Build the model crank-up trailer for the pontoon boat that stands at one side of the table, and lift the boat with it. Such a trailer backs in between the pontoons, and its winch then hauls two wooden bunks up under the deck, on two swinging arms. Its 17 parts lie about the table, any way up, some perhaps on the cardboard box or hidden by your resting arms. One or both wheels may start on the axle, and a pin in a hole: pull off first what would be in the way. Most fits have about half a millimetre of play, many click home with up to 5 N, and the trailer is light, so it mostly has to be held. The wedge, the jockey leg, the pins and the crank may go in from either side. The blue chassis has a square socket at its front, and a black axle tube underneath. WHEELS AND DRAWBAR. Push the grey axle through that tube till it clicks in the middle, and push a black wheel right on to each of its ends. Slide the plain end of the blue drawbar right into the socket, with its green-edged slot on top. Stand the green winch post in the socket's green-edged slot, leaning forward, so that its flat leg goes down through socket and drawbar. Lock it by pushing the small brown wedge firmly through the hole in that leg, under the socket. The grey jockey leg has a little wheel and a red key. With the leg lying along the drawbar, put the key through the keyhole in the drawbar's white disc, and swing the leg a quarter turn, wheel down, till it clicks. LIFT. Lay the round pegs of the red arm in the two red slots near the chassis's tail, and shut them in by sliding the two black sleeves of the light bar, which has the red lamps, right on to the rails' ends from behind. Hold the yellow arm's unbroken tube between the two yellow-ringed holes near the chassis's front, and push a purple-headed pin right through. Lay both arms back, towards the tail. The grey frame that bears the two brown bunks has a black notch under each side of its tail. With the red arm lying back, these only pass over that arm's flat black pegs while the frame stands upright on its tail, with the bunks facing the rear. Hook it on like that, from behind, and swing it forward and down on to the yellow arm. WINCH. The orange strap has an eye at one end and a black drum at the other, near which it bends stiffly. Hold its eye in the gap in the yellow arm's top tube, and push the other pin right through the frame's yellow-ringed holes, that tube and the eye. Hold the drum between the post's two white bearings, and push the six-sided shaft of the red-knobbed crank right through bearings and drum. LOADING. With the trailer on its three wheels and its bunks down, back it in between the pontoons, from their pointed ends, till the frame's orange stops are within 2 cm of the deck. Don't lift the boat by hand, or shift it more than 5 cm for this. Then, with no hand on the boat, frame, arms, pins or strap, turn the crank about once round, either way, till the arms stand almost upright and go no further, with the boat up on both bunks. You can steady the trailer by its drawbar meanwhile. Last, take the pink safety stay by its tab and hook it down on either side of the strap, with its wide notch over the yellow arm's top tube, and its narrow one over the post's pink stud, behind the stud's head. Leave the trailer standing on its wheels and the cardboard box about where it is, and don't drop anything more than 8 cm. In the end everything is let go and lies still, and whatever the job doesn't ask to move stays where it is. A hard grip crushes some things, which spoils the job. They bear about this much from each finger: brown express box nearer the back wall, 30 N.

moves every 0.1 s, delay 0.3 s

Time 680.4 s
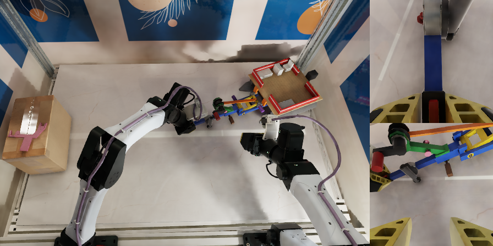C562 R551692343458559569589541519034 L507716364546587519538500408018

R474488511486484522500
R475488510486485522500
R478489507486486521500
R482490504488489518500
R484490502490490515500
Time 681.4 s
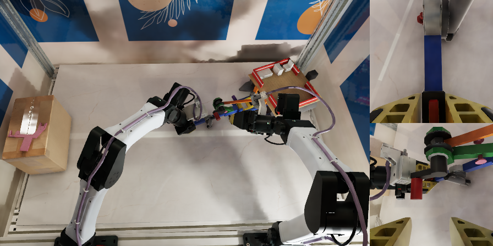C562 R539688354421549537559578522034 L507716364546587519538500408018

R491493500493494510500
R493495499494495508500
R495495497495496506500
R496495497496497505500
R496496498497497504500
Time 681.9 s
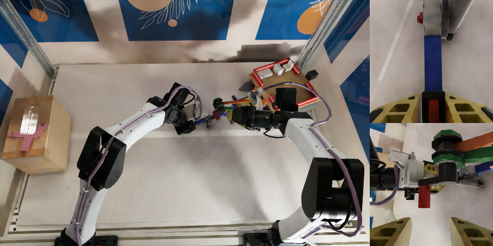C562 R537688356415544530551584521034 L507716364546587519538500408018

R497496498497497504500
R497497499497498503500
R498498498498499502500
R499500499
hold
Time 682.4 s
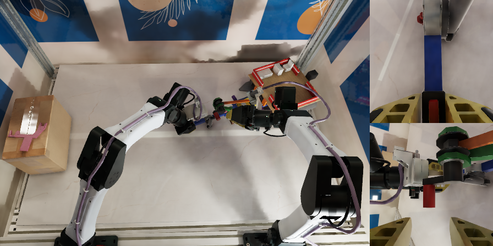C562 R536687356413542527547586519034 L507716364546587519538500408018

hold
hold
R493504502
R486507504
R487507505
R485509506
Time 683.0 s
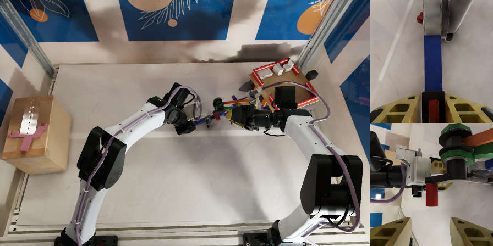C562 R536686355412541526546587518034 L507716364547586519538500408018

R486511505
R486513506
R488514505
R492514504501501497500
R493514503501502497500
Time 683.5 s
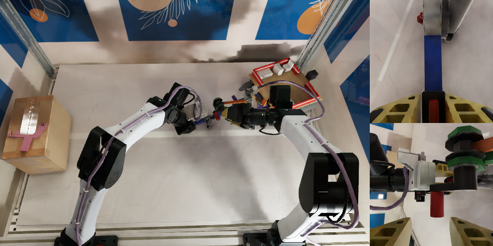C562 R532686357411539525544588518034 L507716364547586519538500408018

R492514504501502497500
R490514504501502497500
R490514504501502496500
R493513503500502496500
R496512502500503496500
